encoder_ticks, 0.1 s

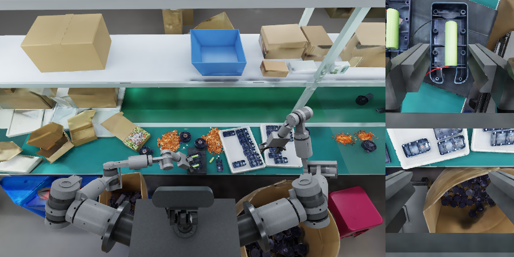R joints 131 -52 -82 -99 51 138 28, 407 -469 296, 2 2 -100, -2 -100 -2, 74. L joints 43 90 -20 -66 -42 51 -8, 430 -22 47, 15 -44 -88, -95 -32 0, 43. Camera -162 -30 1439, 54 1 -84, 0 -100 -1
3535,1457,1119,919,2634,3620,2369,74,2541,3074,1825,1296,1574,2626,1958,43

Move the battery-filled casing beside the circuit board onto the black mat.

3536,1460,1120,921,2634,3620,2366,74,2547,3080,1828,1304,1579,2620,1956,37
